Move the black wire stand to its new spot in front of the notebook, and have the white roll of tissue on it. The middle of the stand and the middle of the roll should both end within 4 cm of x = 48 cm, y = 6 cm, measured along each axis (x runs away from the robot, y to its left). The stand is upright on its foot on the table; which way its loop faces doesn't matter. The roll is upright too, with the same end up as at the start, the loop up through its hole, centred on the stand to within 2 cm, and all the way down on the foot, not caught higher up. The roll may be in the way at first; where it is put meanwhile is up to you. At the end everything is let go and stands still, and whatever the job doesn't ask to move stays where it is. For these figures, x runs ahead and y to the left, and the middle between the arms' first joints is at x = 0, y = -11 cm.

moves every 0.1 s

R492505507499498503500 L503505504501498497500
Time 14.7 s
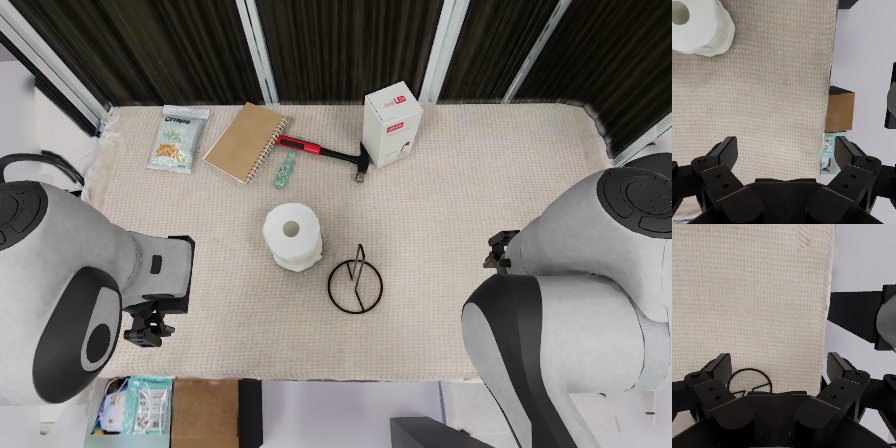C568 R557656281501600498503498400085e559568164 L432654279499600499502499400085e434568162

R483509514498496505500 L506510509502496495500
R473515524497494509500 L509516514503494491500
R467520531496493511500 L511522517503492489500
R465522536495492512500 L512527518503491488500
R474519531495494510500 L510524514502493491500
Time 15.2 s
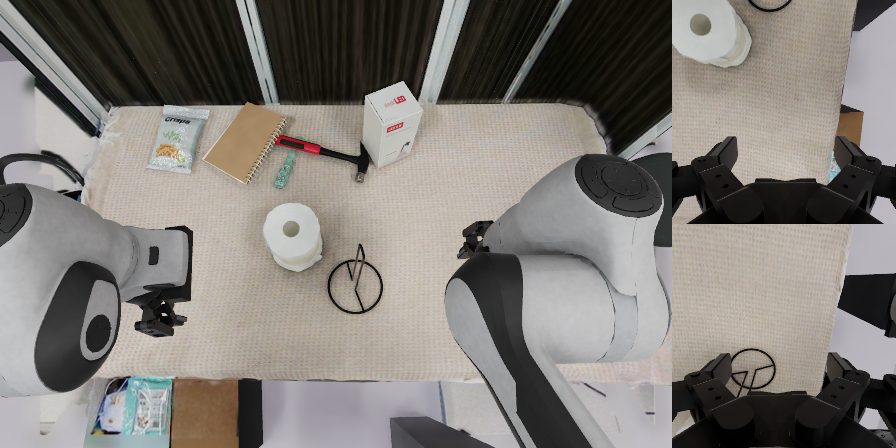C568 R547660287492600496510497401085e560564174 L435658284509600504509503400085e433566165

R473519533495494510500 L511524514502493490500
R472519535495493511500 L514523516502493489500
R467520538496492512500 L516525518503493488500
R474516532496493509500 L513521514502495491500
R473518533496493509500 L513523514502495491500
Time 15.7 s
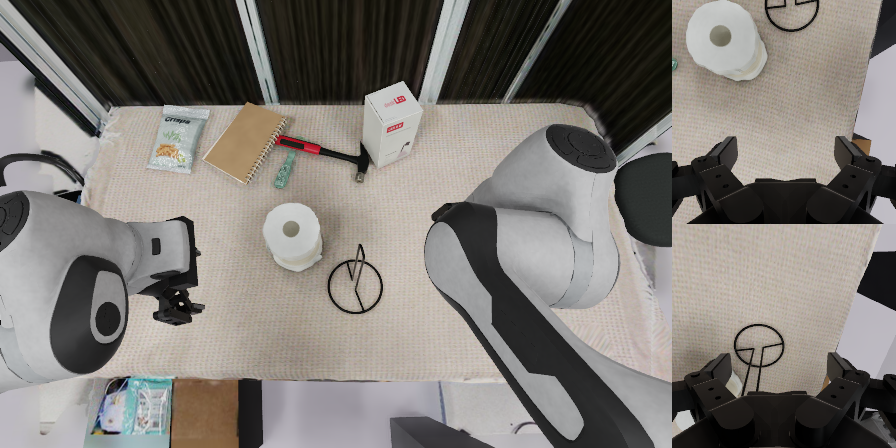C568 R538666295481598492517495402085e561561189 L438663289519598508518504402085e431564171

R471519534496493510500 L513523515503494490500
R467521538496492512500 L515525517504494488500
R474518532497494509500 L511522513503496491500
R473520534497493509500 L511523513502496491500
R471520535497493510500 L512523515503495490500
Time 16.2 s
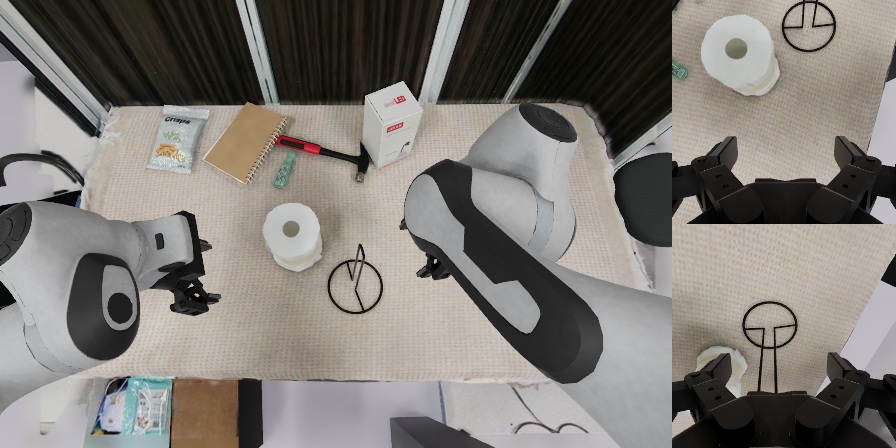C568 R527671305470594486526494404085e558560206 L442670295530594513527505404085e429562178

R466521537496492511500 L514525518504494489500
R473518532497494509500 L510522514503496491500
R472520532496493509500 L510524513503496492500
R469520532496492510500 L510524515503495491500
R465521533495491512500 L512525517504494490500
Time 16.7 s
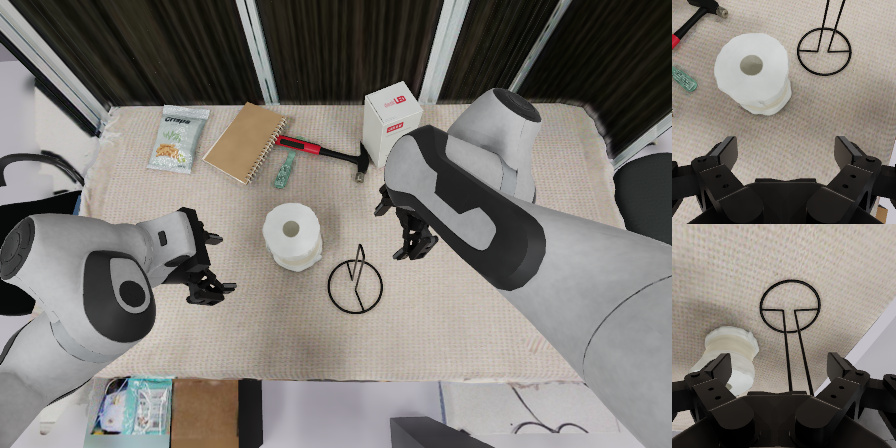C568 R517677314460590481534495406085e554563221 L446675301541589520536505407085e427561187

R471517528496493509500 L509523513503496493500
R469519528495493510500 L508524514503496493500
R465519528495492511500 L509524516503495492500
R460520530495491512500 L510524520504494491500
R467517526496492510500 L507521518503496494500
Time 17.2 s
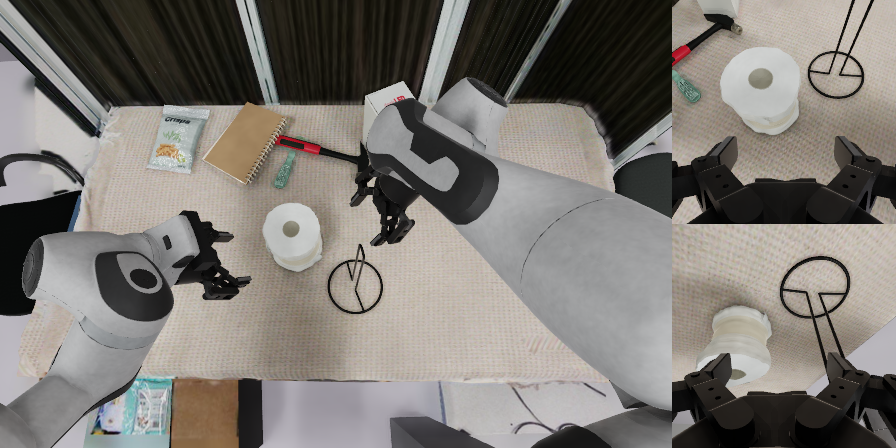C568 R506683322452584474541496409085e550568236 L450682305551582527544503410085e426560196

R466518527496492510500 L506522519503496494500
R466518526496493511500 L507522520503495494500
R465516526496493511500 L507522520503495494500
R468515524496493510500 L506521518502496495500
R477512520497495508500 L504517514501498497500
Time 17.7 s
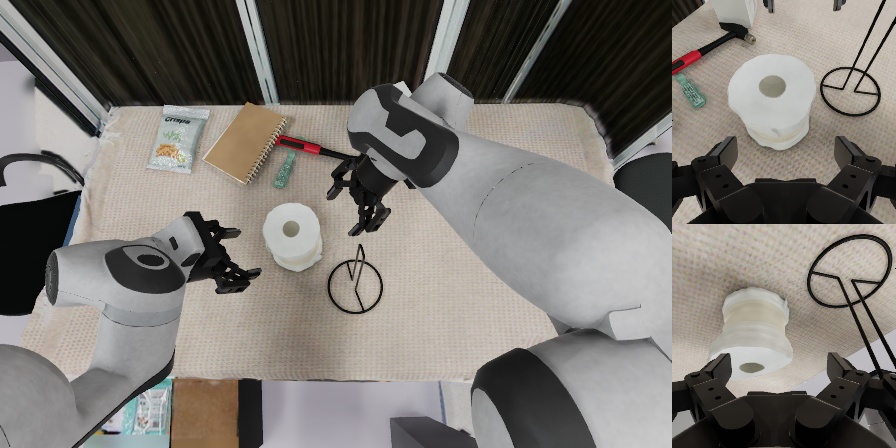C568 R495689328447578468548497412085e547576247 L453687310555576534551501414085e429560206

R480510518498495508500 L504514513501499497500
R483507515498496507500 L505512512502499496500
R484505513498496507500 L506511510502499496500
R485505512498497507500 L506511508502500496500
R486504511498497506500 L506510507501500497500
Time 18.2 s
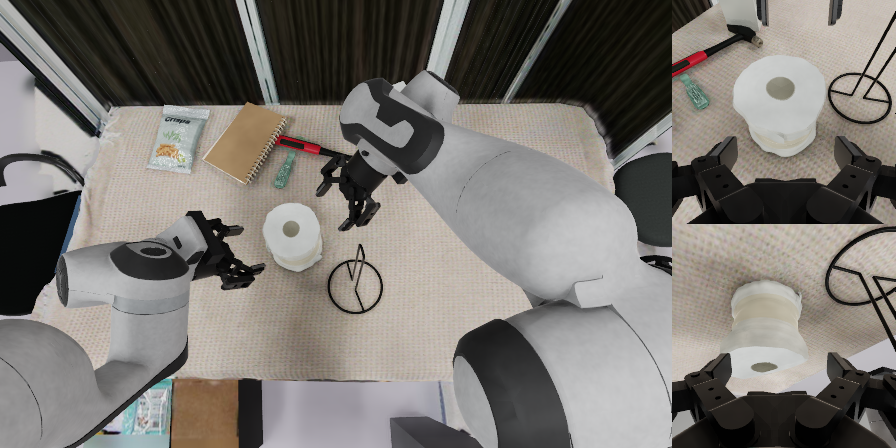C568 R490691331444575465551499414085e546581253 L454690313557573537554501416085e431561211

R488504510498497506500 L505509507501500497500
R488504510498497506500 L505508507501500497500
R488504510498497506500 L505508507501500497500
R489504509498498505500 L505508506
R491503508498498504500 L504507505
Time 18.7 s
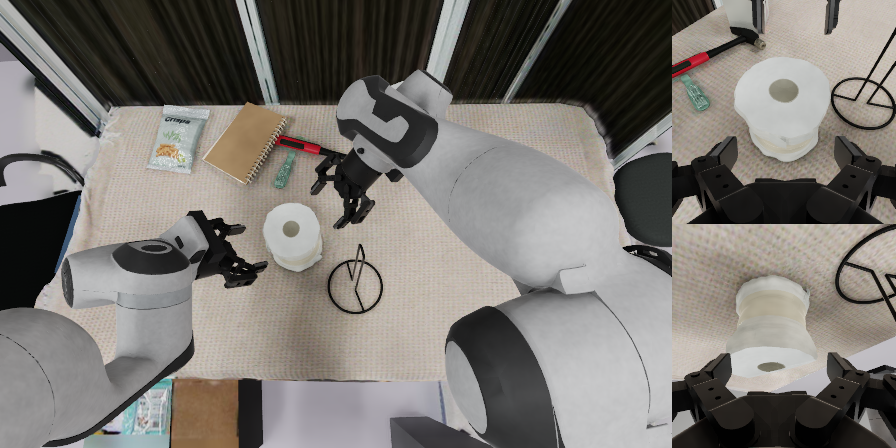C568 R487693333442573463553499415085e545583256 L455691314558572538555500417085e432562214

R493502507499498504500 L504506504
R495500506499499504500 L503505503
R496500505499499503500 L503504503
R496499504499499503500 L503504503
R496499504499499503500 L503504502
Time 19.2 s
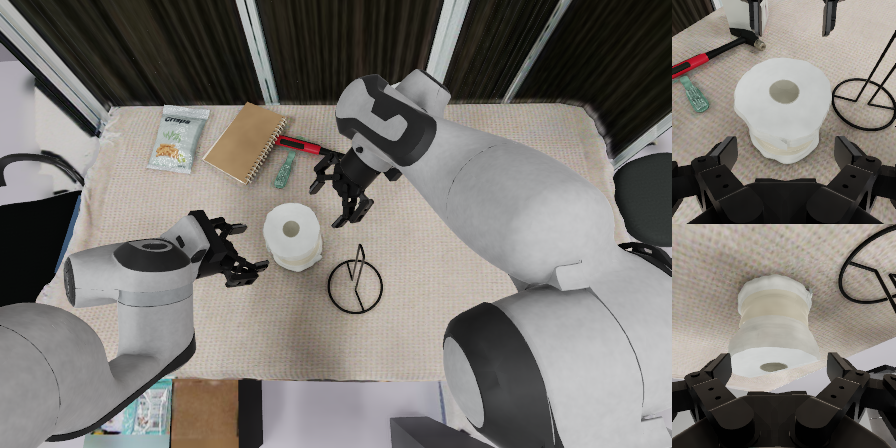C568 R487693334442572463553499415085e545584257 L455692315559571538555500416085e432562215

R496500504499499503500 L502503502
R498501503 L501502501
R499502502
hold
hold
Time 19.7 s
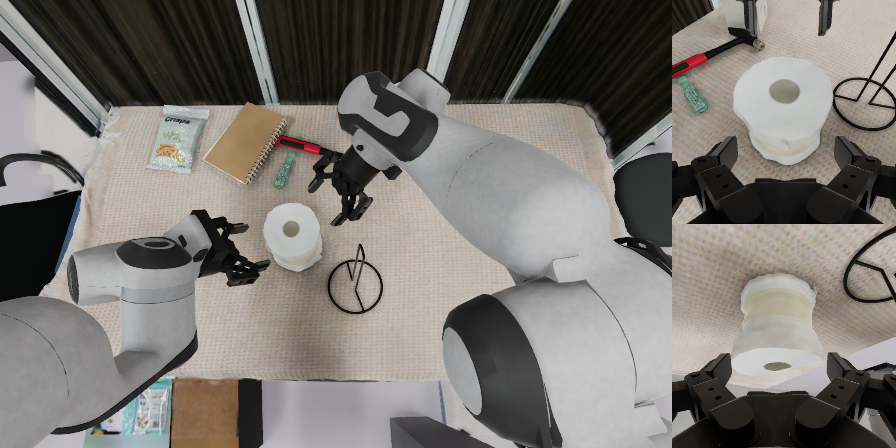C568 R486693335440571462554500416085e545586259 L455693315559571538554500416085e433562217

hold
R500498499
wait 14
R501501498
R501501498
hold
hold
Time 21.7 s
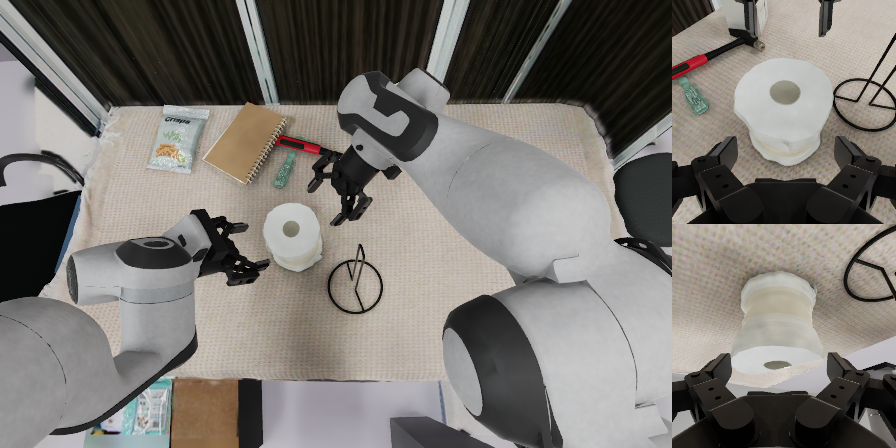C568 R486693334440571462554500416085e545586258 L455693315559571538554500416085e433562217

hold
hold
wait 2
R499510501 L500509501
R499519501 L501518501
R497531501 L502531502
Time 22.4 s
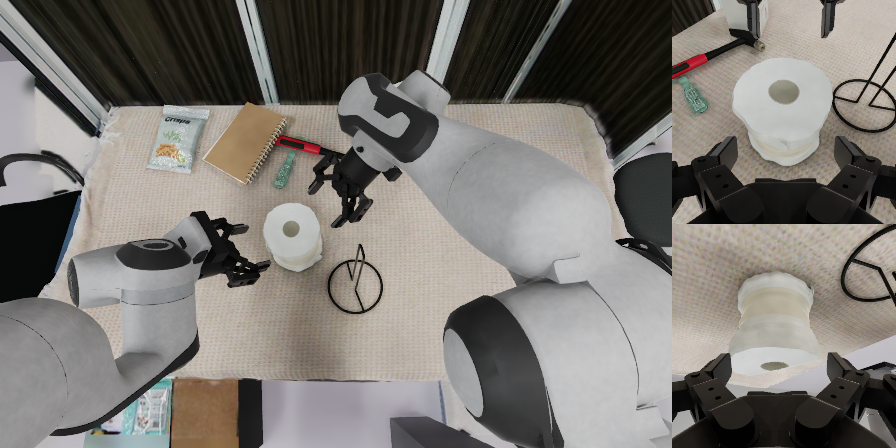C568 R486693334440570461554499416085e546586258 L456693315560570539555500416085e433562217

R495541502 L502541504
R494537504 L501537505
R489536503 L504536510
R486531503 L506532514
R484528503 L508529516
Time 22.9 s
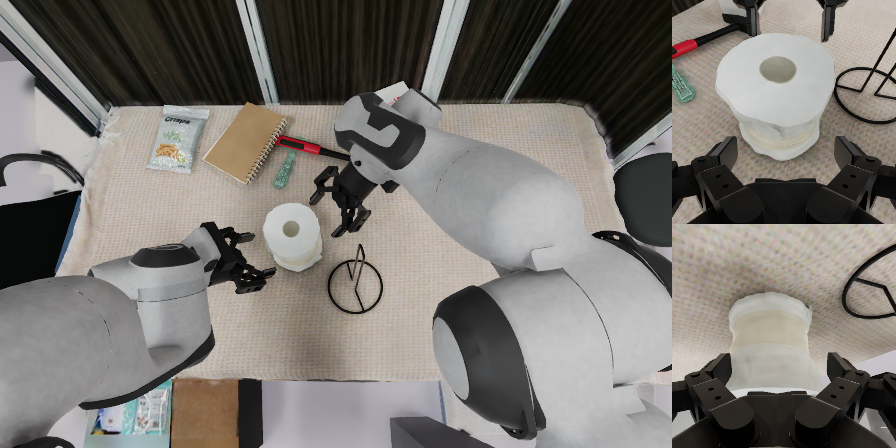C568 R486704332441571461554497416085e544589261 L457703314560570539555499417085e437565225

R485523503 L507526515
R486520502 L507523514
R487518502 L507520514
R487516502 L507518513
R487515502 L507517512
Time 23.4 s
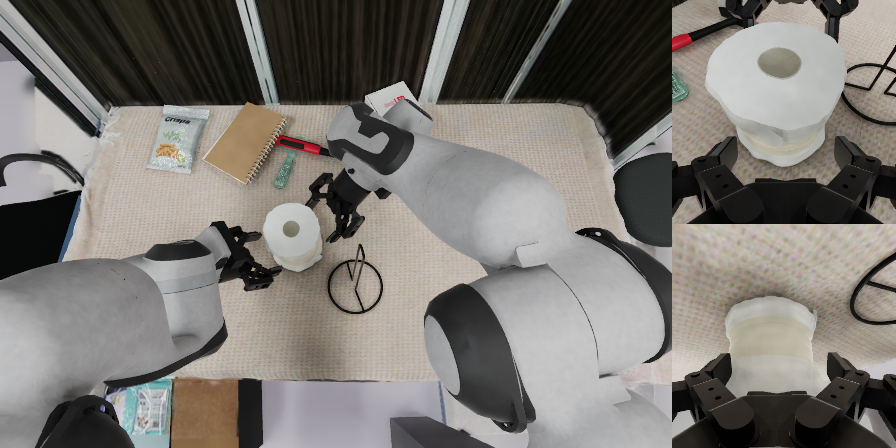C568 R483709330442571461554497416085e543591263 L460708317560570539555499417085e440568232

R489514503 L506515511
R489514503502500502485 L506515510501501501485
R489514502502500502485 L507515511501501501485
R489513502502500502488 L506514510500501501488
R490512502 L505512508
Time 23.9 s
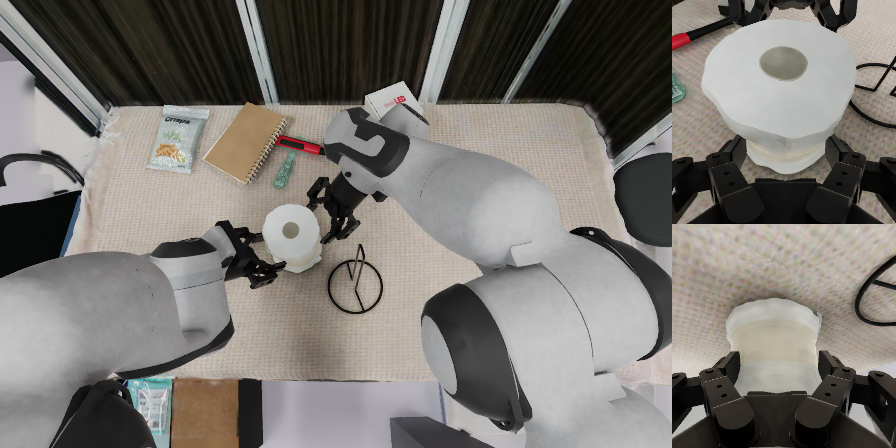C568 R481711330441571461553498415070e542592263 L461710318560570539555499417070e441569234

R491511503 L504510508
R492510503 L503509507
R492509504 L503509507
R493508503 L503509506
R495506503 L503508506
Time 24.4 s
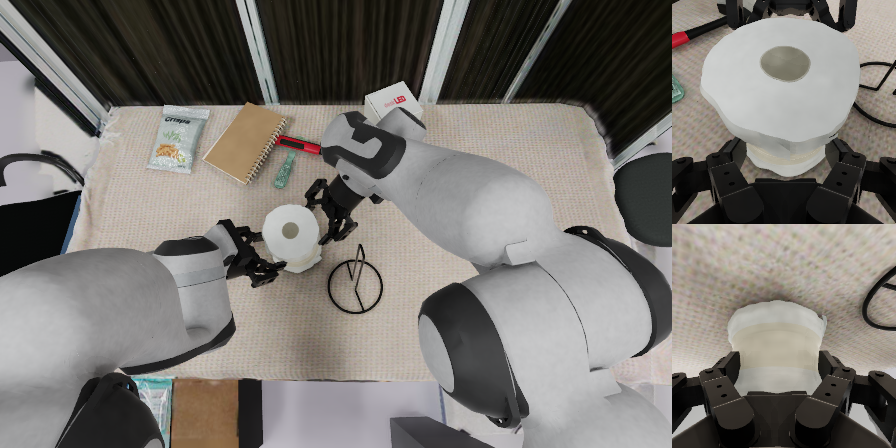C568 R480713330441571462553499415070e542593264 L461712319560571539555499416070e442570235

R497503503 L502506504
R498500503 L502504503
R499499503 L501501502
R499498503
R500498502 L500498500
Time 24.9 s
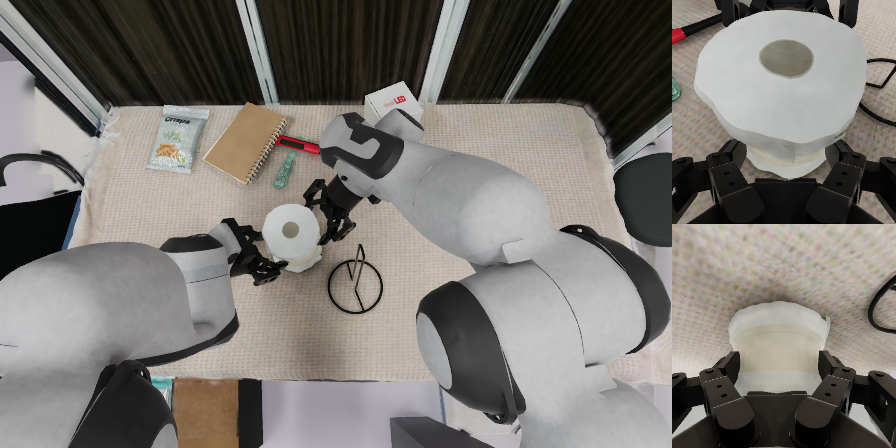C568 R479713330440571462554500416070e541594264 L462713320559571538554499416070e443571238

R501498501 L499498500
L499498499
L499498499
L499498499
L499498499
L499498499
L499498499
L499498499
L499498499
L499498499
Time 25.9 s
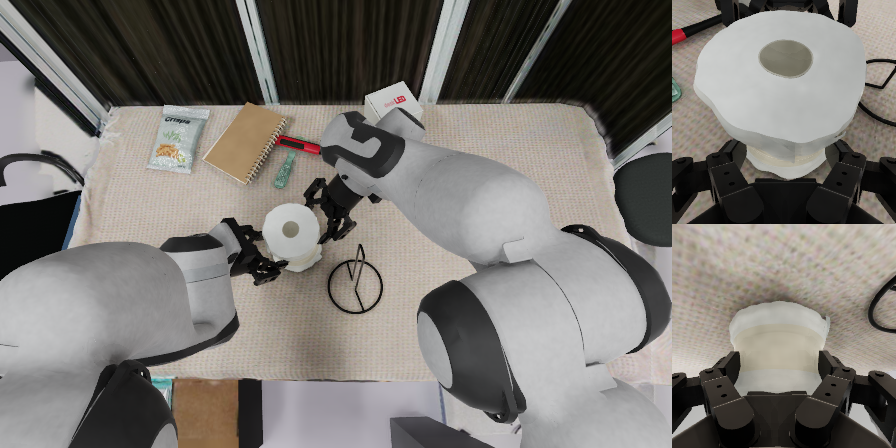C568 R479713331440571462554500416070e542594264 L462713320559571538554500416070e443571237

L499498499
L499498499
L499498499
L499499499
L499499498
L499500498
L500500498
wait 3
R500496500 L500496499
R500492500 L500492500
R500481500 L500482500
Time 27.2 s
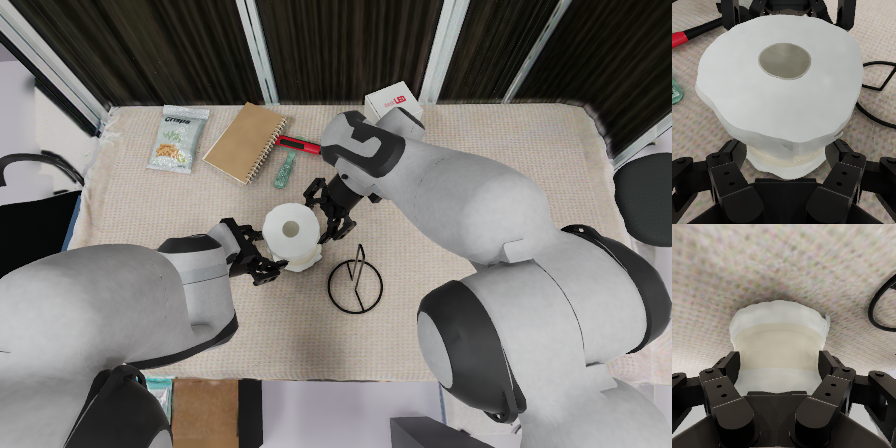C568 R479713331440570462554500416070e542593264 L462712320560570539554500416070e442570236

R501472499 L500473500
R502457498 L500460499
R503447497 L501450498
R506437495 L503439495
R509431492 L506432493
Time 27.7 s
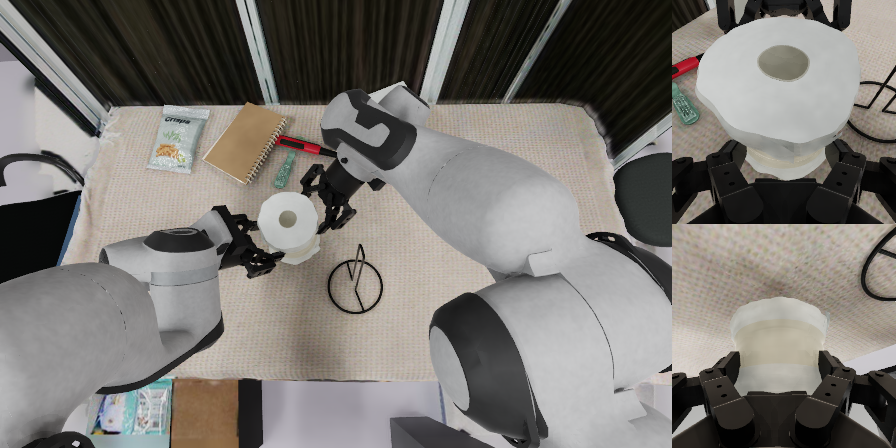C568 R479700332440570461554500416070e543588260 L462700321560570538553501415070e438566227

R513429488 L510428490
R515429485 L513427488
R517431483 L515428486
R517432482 L515429486
R518433482 L515429486
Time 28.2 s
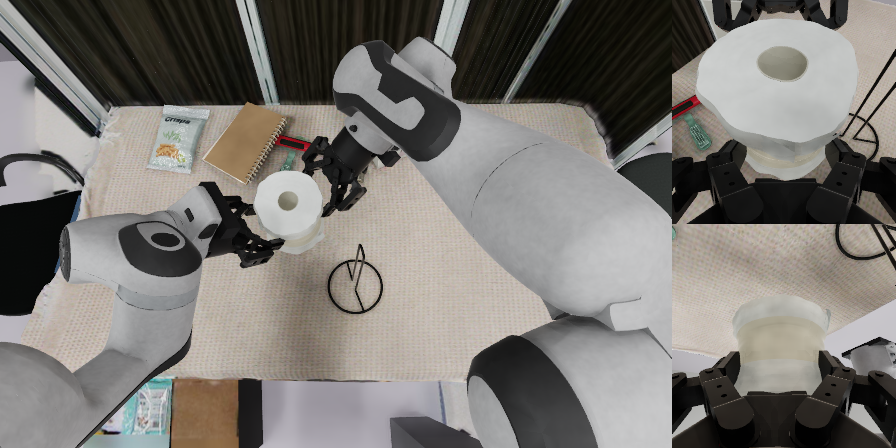C568 R483670330440570461554500416070e548577249 L466671318561570537552500415070e429560202

R517434482 L514430487
R518435481 L515431486
R520436480 L516432485
R528442475 L525439479
R536448471 L533446475
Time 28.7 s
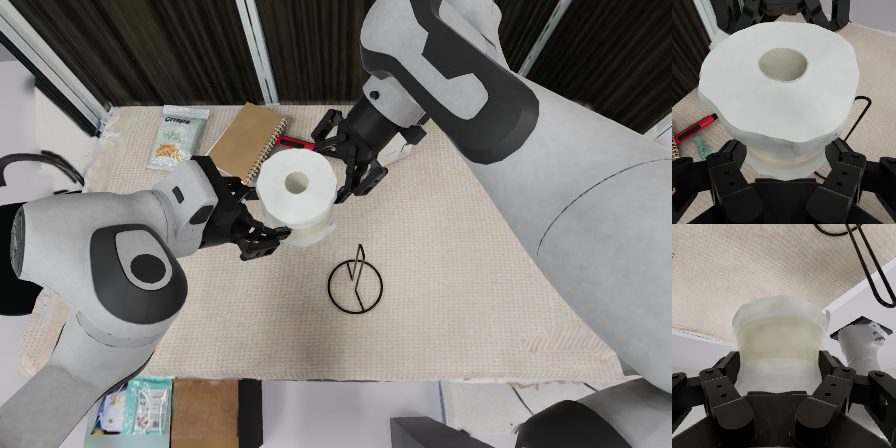C568 R490646325440570461555500416070e552569237 L473646314560570538553501415070e424562182

R541463468 L538461472
R543475467 L540474471
R540486468 L536484472
R535493469 L532492476
R529498472 L527495480
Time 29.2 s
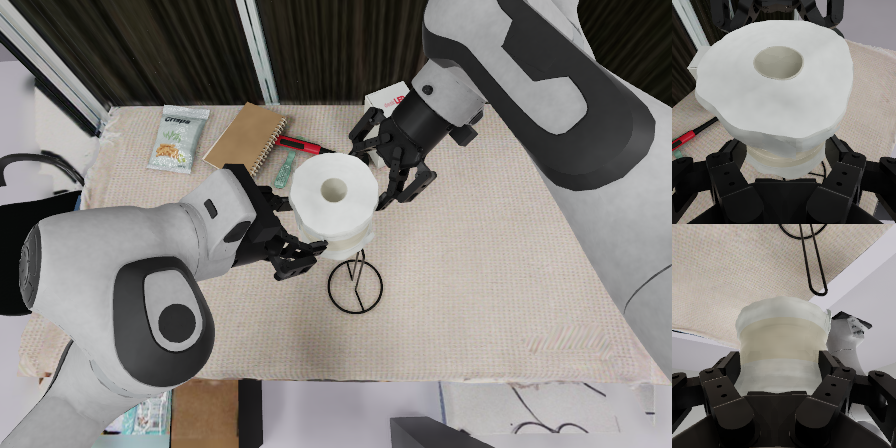C568 R505636317441571461553498415070e556564227 L488637303561570537552500415070e423565171

R524500475 L523497485
R519501479 L518498490500497501500
R516501481 L516498493500497501500
R514501483 L515498495501497501500
R512501485 L514498496501497500500
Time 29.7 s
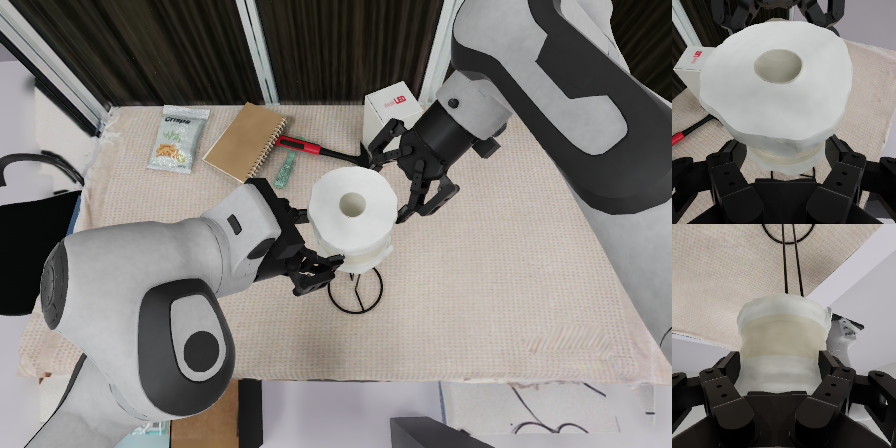C568 R511636313441571461553498415070e557563222 L493637299561571536552500414070e424566168

R511501486 L514498496501497500500
R510501487 L513498497500497500500
R510501487 L513497497500496499500
R510501487 L514497497500496499500
R509501488 L512497498500496499500
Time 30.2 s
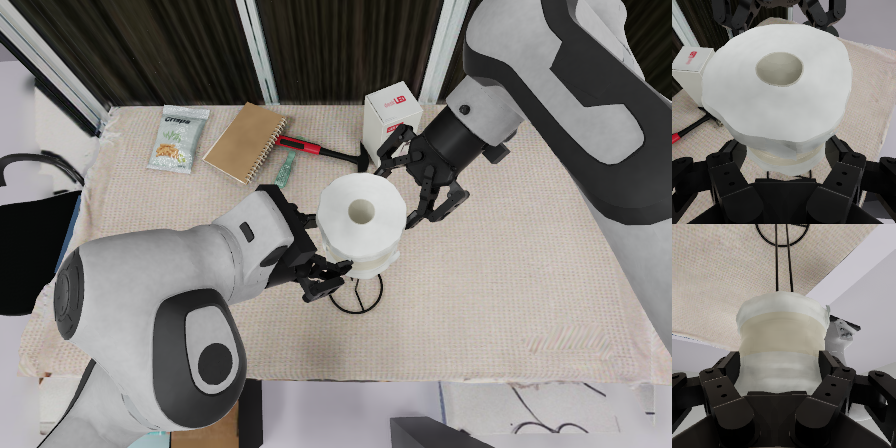C568 R514636310441571461553498415070e557562220 L496637297560571536552500414070e424566167

R506501490 L510497499501497499500
R504500491 L507497501501497499500
R503500492 L506497502501497499500
R502500493 L506497502501497499500
R502501493 L506497502500497499500
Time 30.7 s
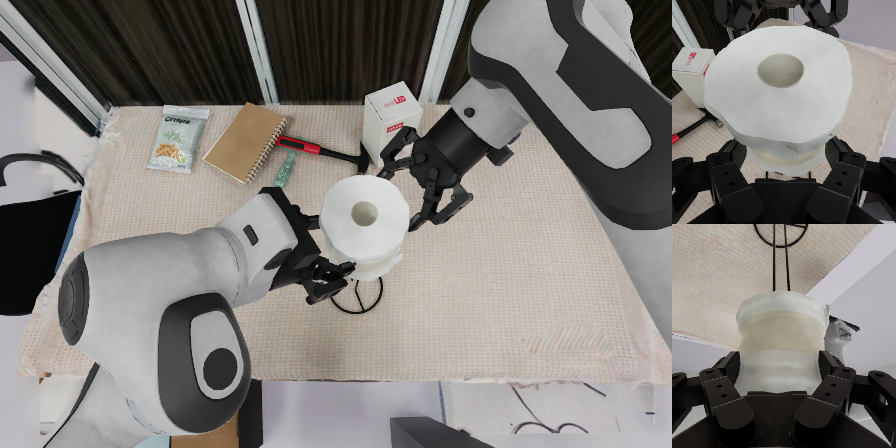C568 R515636309441571461553498415070e558562219 L497637297560571537552500415070e423566167

R502501493 L506497501
R500501495 L504498501
R498501496 L502498502
R496501497 L500498504
R496501498 L498498504
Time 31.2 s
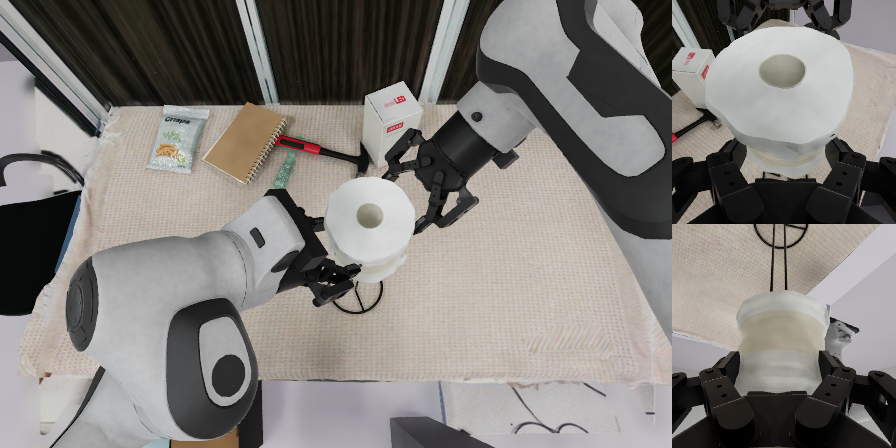C568 R516636308440571462553500415070e558562217 L499637296560571537553499415070e423566167

R496501498 L498498504
R496501497 L499498504
R496501498 L499498504
R494504499 L496501505
R492508500 L494504506
R492512499 L495508506
R493515499 L496511506
R494517499 L497514506
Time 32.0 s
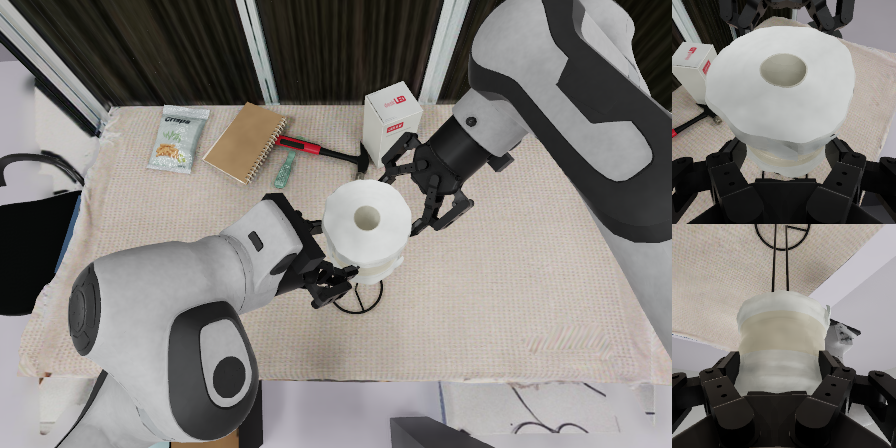C568 R516639308441571463553501415070e558562217 L498639295559571538555498416070e423566167

R495519500 L498517507
R496521501 L498518508
R495522501 L498519509
R495524502 L498521509
R495526502 L498523509
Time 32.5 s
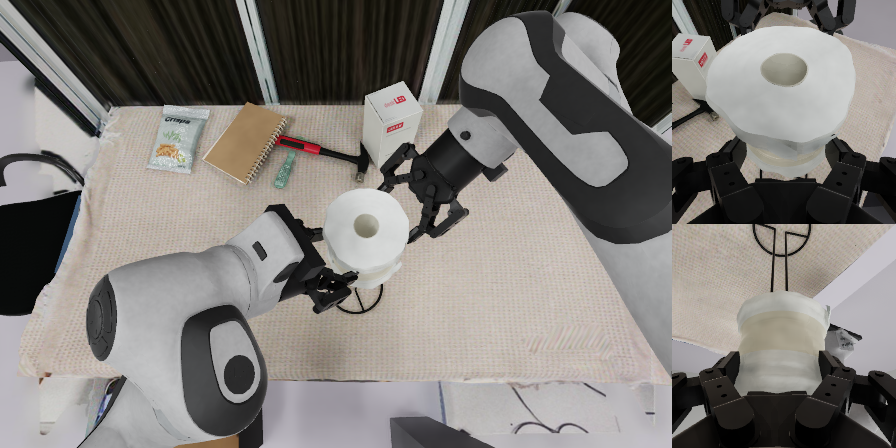C568 R516645308441572463553501415070e558562218 L498646295560571538555498417070e423565170

R495531502 L498528509
R494535501 L498532509
R494543501 L498540508502502501500
R494549501 L497546508502502502500
R493547501 L498544508502502502500
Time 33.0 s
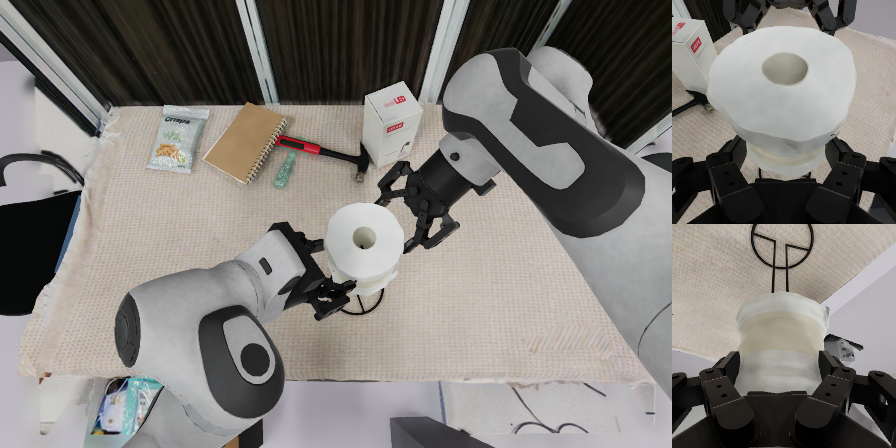C568 R516658307441572463554500416070e557563222 L497659294560570539556498417070e423562179

R493549502 L498545509501502502500
R493550503 L499546510501503502500
R493546504 L501541511502503501500
R494547506 L502542513502503501500
R494549507 L504543513503503501500
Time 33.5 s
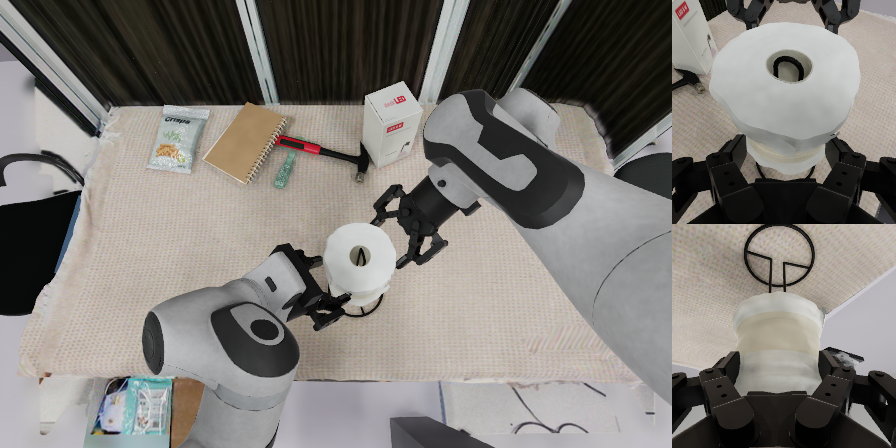C568 R515674305442571461555500416070e556565228 L495675293559571538557498418070e429560192

R494546508 L505540514503503501500
R494548508 L506542514502504500500
R494550509 L506544515502504499500
R494547510 L506541516503504498500
R494548510 L505542517503503498500
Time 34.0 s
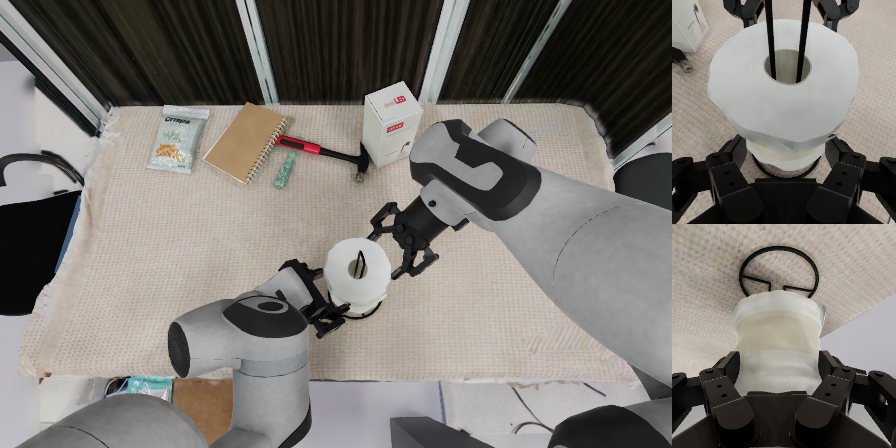C568 R515688304442571461555499417070e555568235 L495690291557573537556499417070e437560203

R494546510 L505540518503503497500
R494543511 L505536519504503497500
R494537511 L505530519504503497500
R494532511 L505524520505502497500
R494527512 L505519520505502496500
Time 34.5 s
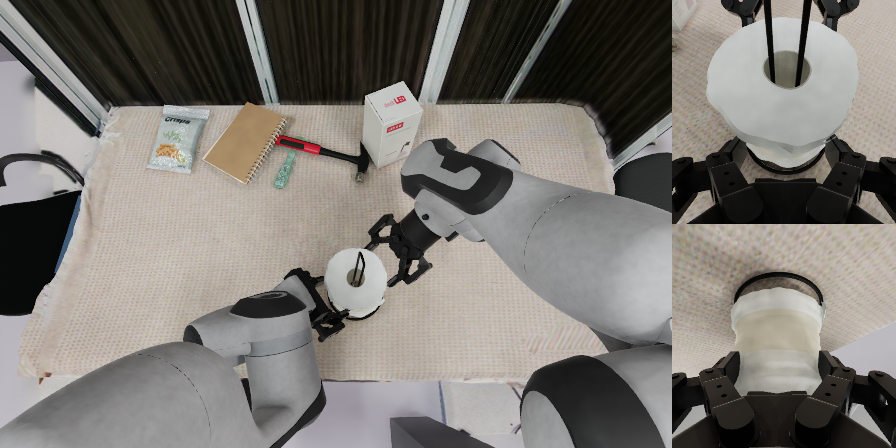C568 R515701304442571461555499417070e554572243 L495703291556574536556498417070e444563215

R494523512 L505515520505502496500
R494520512 L504512520505502496500
R494519512 L504509520505502496500
R494516512 L504506520505502496500
R494516512 L504506520506502496500
